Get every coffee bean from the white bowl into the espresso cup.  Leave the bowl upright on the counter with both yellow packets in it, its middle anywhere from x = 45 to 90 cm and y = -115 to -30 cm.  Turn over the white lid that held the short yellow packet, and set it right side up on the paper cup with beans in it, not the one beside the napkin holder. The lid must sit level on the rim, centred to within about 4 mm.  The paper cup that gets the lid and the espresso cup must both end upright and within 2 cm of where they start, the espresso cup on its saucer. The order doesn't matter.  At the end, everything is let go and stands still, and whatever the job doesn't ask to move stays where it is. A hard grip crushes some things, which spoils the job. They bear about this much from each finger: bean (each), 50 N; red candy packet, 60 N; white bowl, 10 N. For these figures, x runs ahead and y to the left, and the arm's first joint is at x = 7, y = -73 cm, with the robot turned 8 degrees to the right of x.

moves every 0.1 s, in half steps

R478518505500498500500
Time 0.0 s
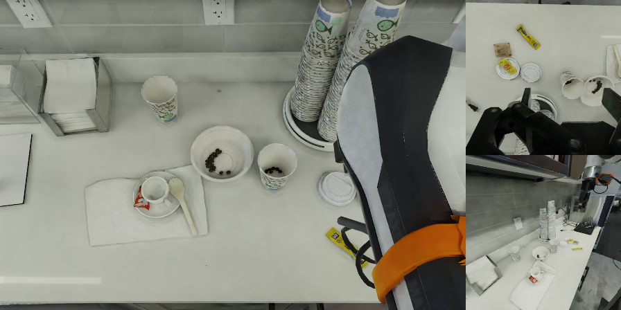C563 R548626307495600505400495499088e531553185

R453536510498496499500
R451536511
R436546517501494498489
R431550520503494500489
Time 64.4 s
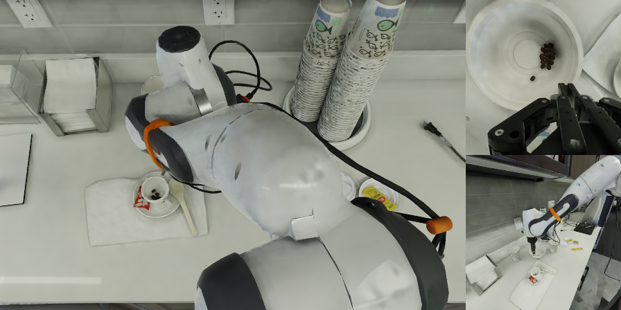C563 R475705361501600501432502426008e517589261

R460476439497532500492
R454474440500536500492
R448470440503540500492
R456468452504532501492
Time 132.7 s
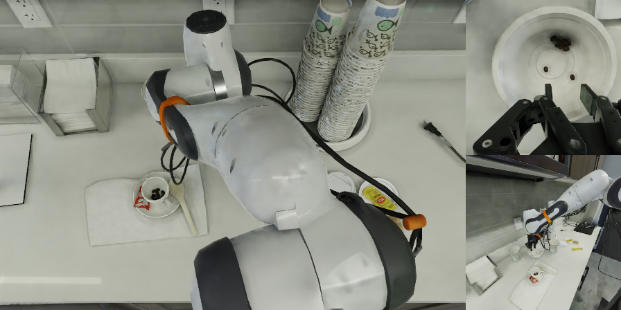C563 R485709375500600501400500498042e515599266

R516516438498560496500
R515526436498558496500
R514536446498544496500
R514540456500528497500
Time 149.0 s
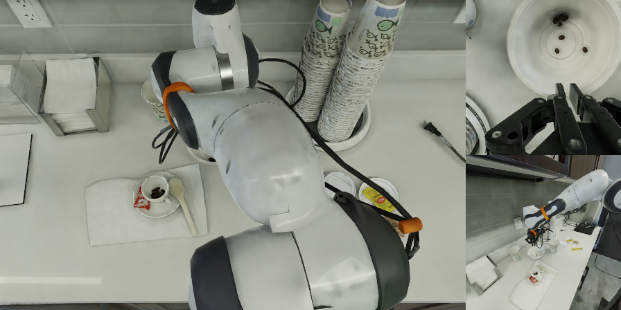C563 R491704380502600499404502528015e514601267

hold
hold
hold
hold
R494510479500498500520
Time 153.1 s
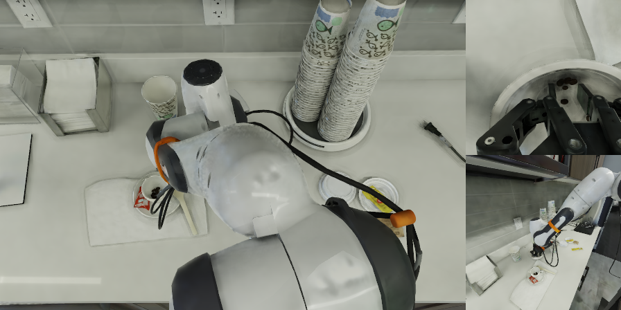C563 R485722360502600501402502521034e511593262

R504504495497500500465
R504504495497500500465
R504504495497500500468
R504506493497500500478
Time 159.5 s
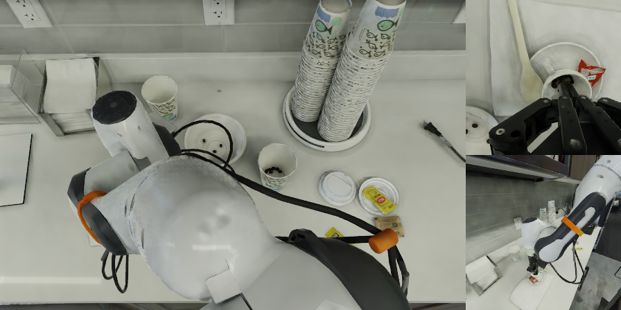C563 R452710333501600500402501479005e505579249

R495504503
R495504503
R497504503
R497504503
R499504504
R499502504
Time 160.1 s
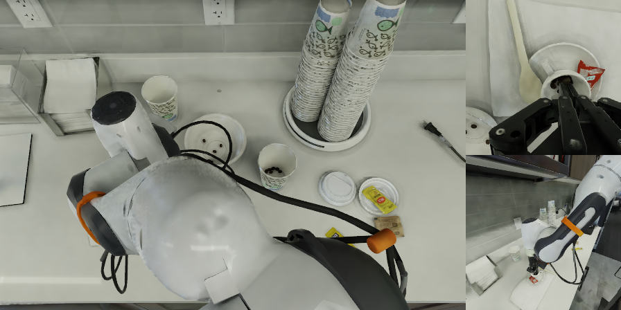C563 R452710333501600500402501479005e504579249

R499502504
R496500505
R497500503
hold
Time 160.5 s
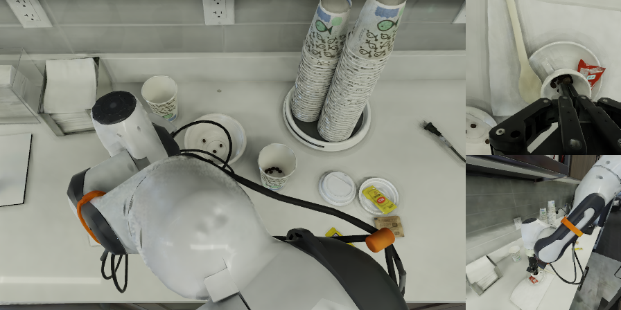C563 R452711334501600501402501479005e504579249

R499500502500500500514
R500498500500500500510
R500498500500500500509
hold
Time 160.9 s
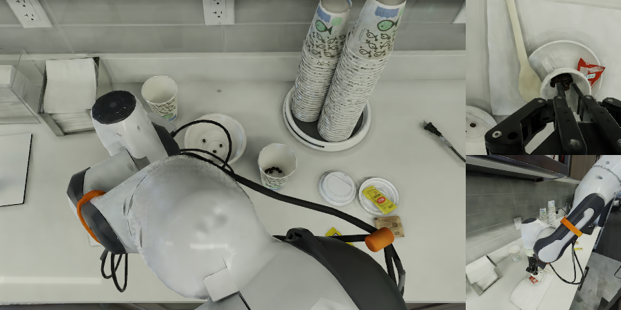C563 R452711334501600501402501479015e504579249

R501472498
R501444498
R517440520498494499500
R539440538497486497500
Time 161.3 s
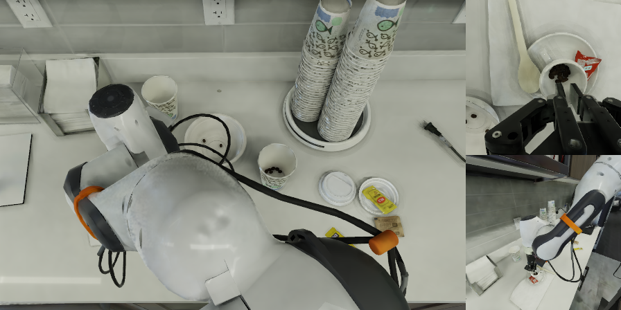C563 R451706337500600502403501478015e505579249

R551452546497484497500
R563470559497482497500
R566486564495480496500
R564498570494478498500
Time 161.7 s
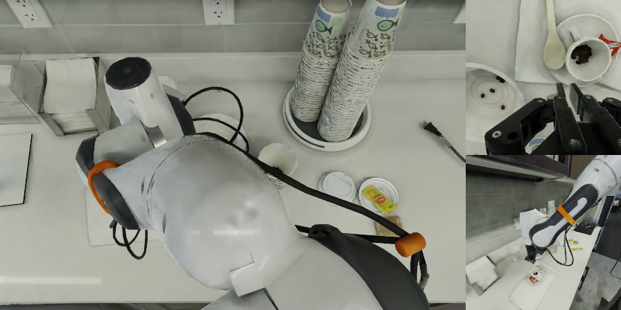C563 R459701346501600503405502468015e508579251

R546506554494484498500
R544510559494482498500
R545510562494482498500
R550506571496478499500
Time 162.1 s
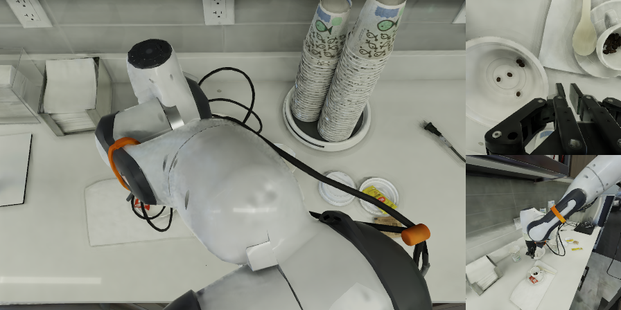C563 R466702355501600503409502459015e510584255

R542504559496484499500
R545504562496484499500
R543506560496482499500
R540504561496482499500
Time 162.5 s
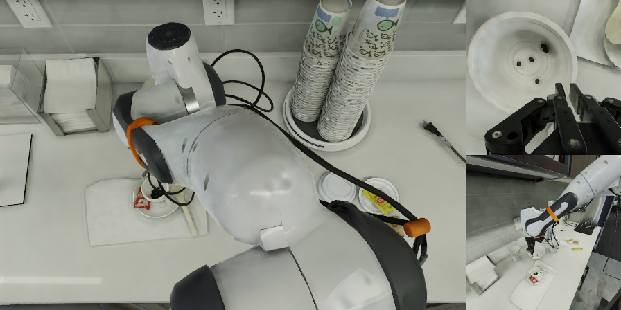C563 R473703364501600503413502451015e512589260

R539504556496484499500
R529504543496488499500
R523502535496490499500
R521502528496492499500
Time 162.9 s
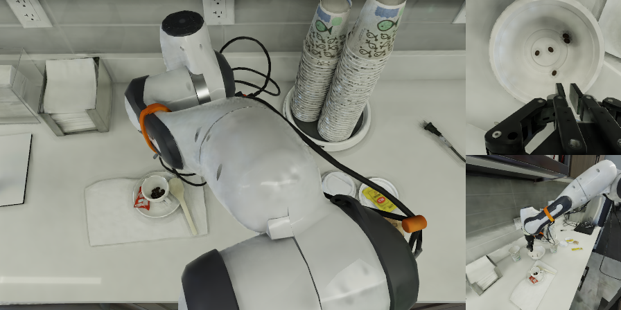C563 R477704371501600503416502446015e513594264

R519500524496494499500
R519498521496494499500
R519498518496496499500
R519498518496496499500
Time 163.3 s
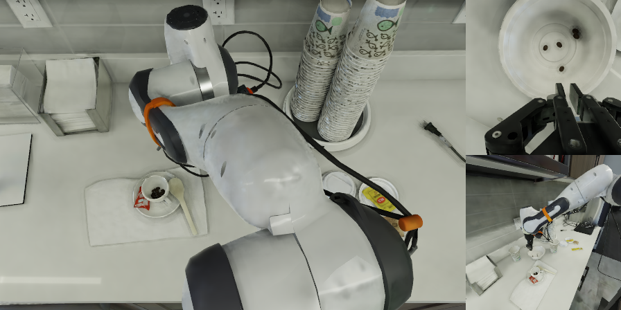C563 R478704374501600503418502443015e513597265

R520498517496496499500
R518500516
R517500511
R513498506
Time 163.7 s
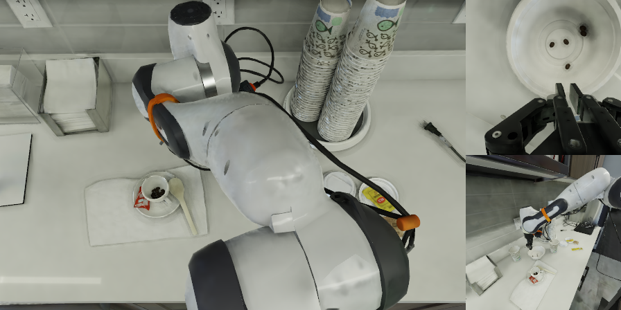C563 R480704377501600503419502442015e514600266

R512498502
R510496498
R511496496
R511496496
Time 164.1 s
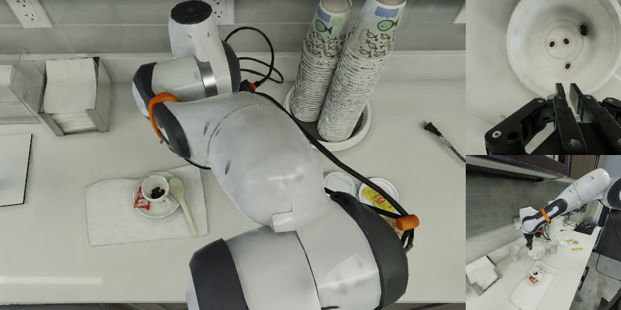C563 R480704377500600502419501442015e514600267

R511496499
R510498501
R504500501
hold
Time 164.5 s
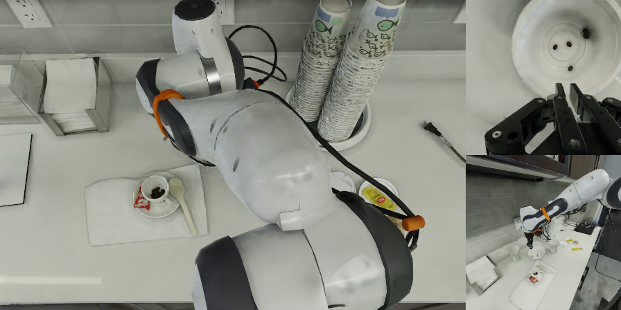C563 R481704377501600501419501441015e515601267

hold
hold
hold
hold
hold
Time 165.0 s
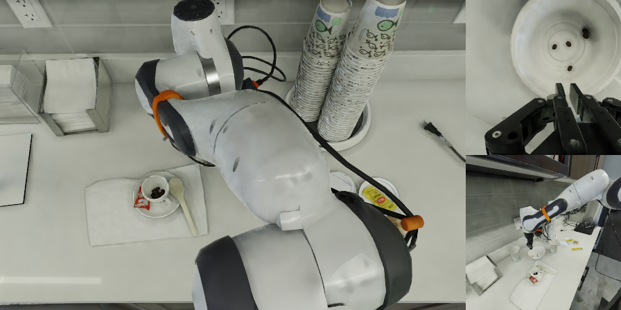C563 R481704377501600501419501441015e515601267

R513512479500506500524
R526524457500514500524
R534546442501516498521
R539554439503516500512
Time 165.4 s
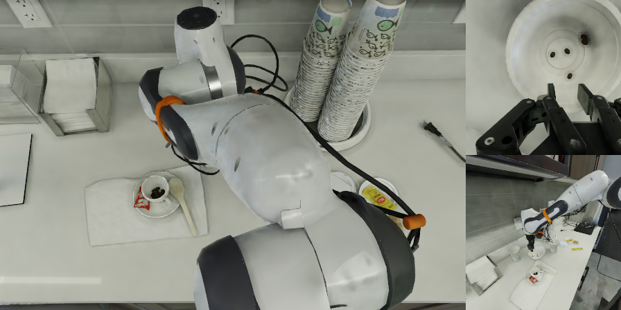C563 R482709374501600499416500445037e516600267

R539550439503514500500
R534528450503510500500
R525520464504508498500
R519514474506504500500
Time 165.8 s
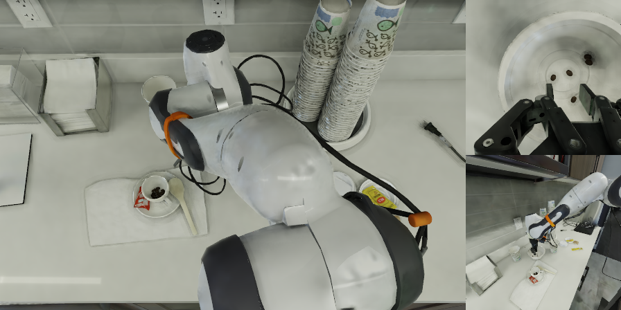C563 R485717369501600499414500449039e517599267

R514516480506504500500
R513514485
R513512488
R512512492
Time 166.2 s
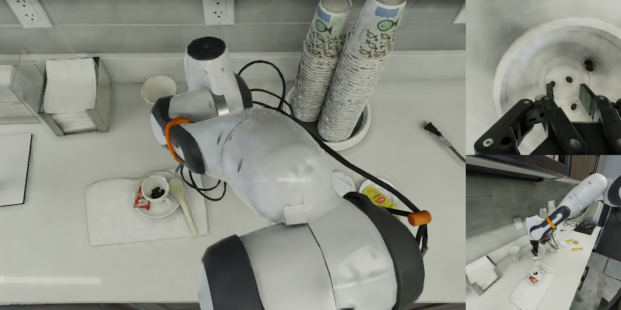C563 R485719367501600499414500450039e517599267

R512512495
R512516495
R511518496
R511522496
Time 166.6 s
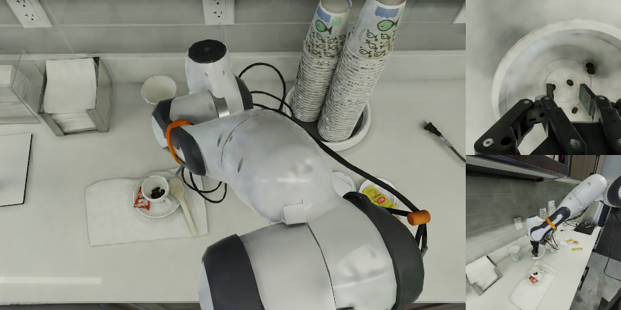C563 R486721367501600499414500450039e517599267

R510518498
R510512498
R508506499
R508502499
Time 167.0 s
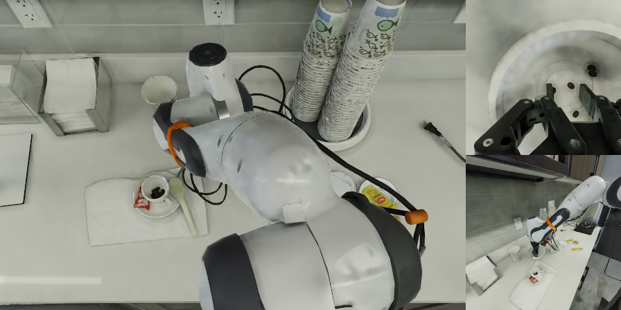C563 R486722367501600498414500450039e517600267

R508502499
R508502499
R508502496
R508500494
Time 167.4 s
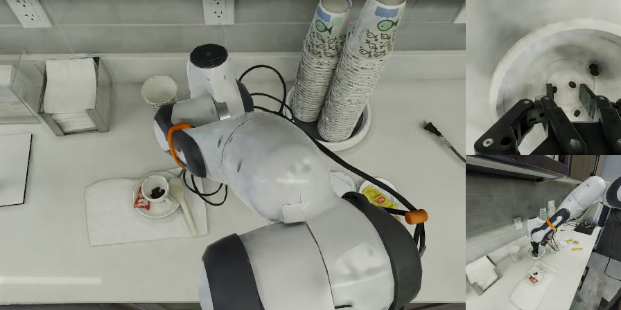C563 R486723368501600501413501450039e517600267

R508500491
R506500490
R506500490
R505500491
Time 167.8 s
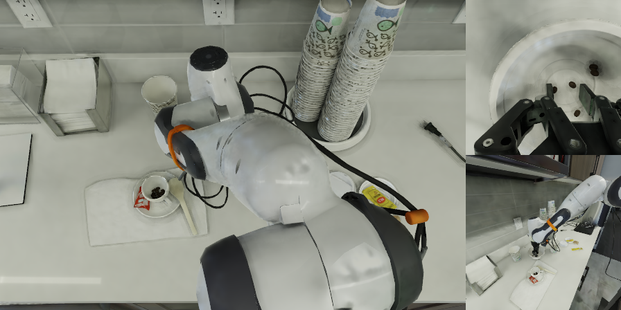C563 R487723367502600502413502450039e517599267

R502500491
R500500494
R498500496
hold
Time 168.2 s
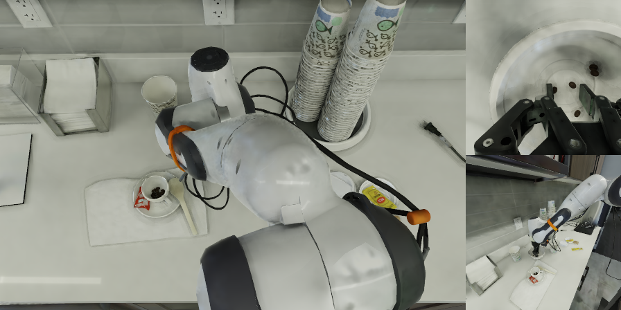C563 R487723367502600501413502451039e517598266

hold
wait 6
R497500500499498502461
R497500500499498502461
R498500499500498500464
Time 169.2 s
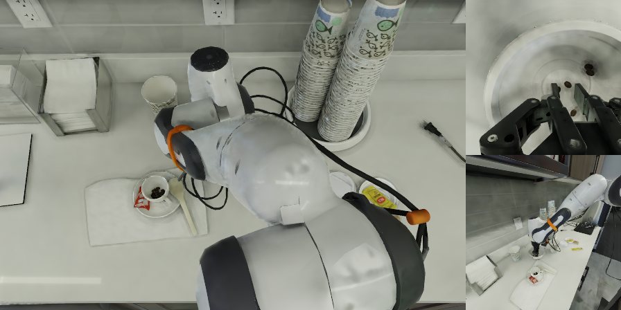C563 R486722367501600501413502451022e516598266

R503502500498498499473
R504504501498498499482
R506504500498498499491
R506502502498498499493
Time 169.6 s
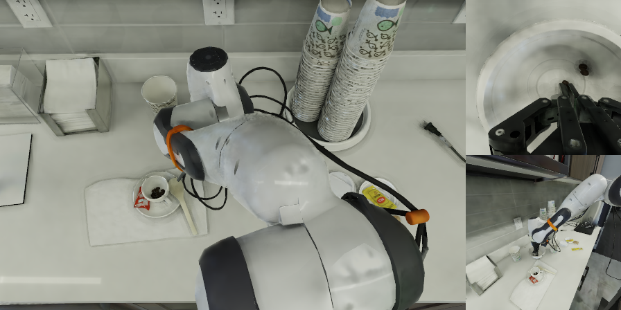C563 R486722366501600501413502451007e516598266

R506502502498498499493
R506502502498498499493
R506502502
R506502502
R506502502
R506502502
R506502502
R506502502
R506502502
R504502501
R506502502
R506502502
R506502502
R504502501
R503472500
R500442497
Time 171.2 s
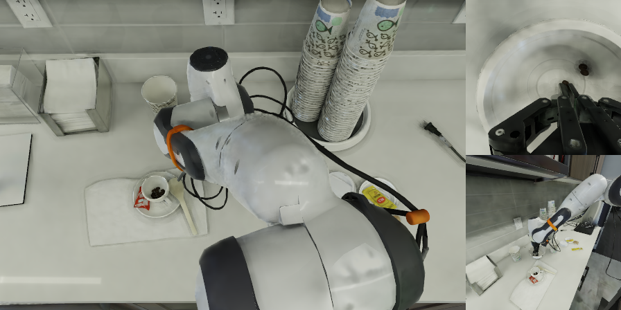C563 R486722366501600501413501450007e516597266

R488398487
R473360479502496501493
R448372459502492501493
R433402437502490501493
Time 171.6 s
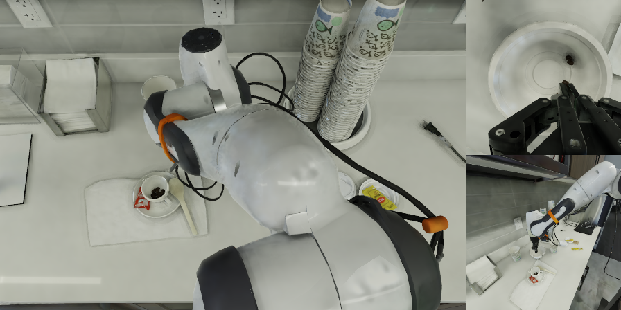C563 R483708364501600500414501448007e516591262

R423438421502488501493
R439468433500492500493
R441480437502492501493
R440482441504494501493
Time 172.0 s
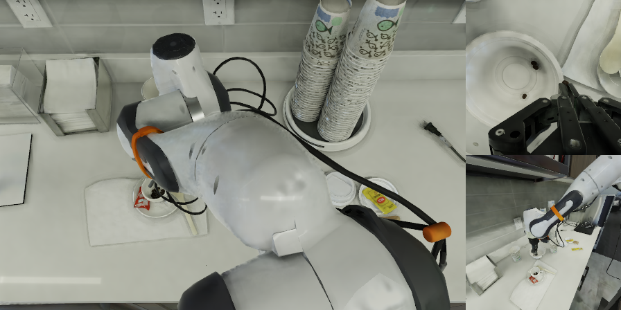C563 R474705354502600498418500442007e514584257

R433480440506494502493
R440476454507496501493
R436474451509494502493
R434474451510494501493
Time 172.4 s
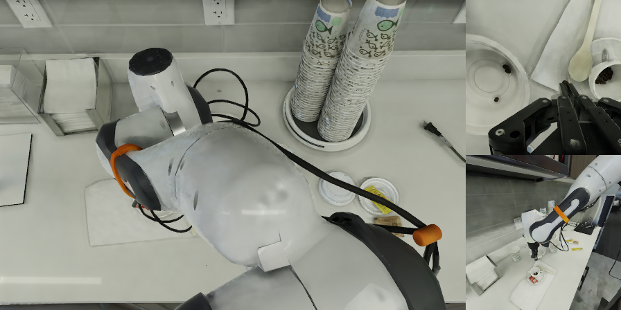C563 R465704345502600497421499438007e511581254

R429474445510494501493
R440476457510496501493
R443484459510496501493
R449490464510496501493
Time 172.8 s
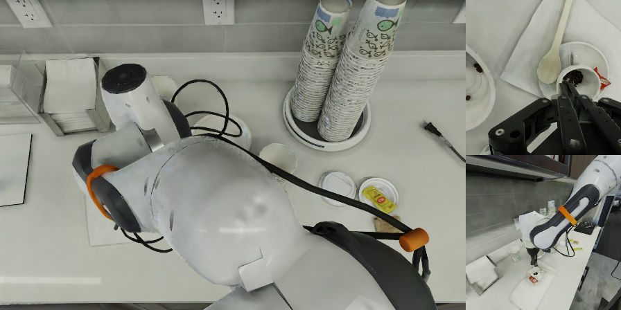C563 R456704337502600497425499434007e509579250

R452496470510496501493
R460494479512498502493
R472500492510500503493
R485504505510502503493
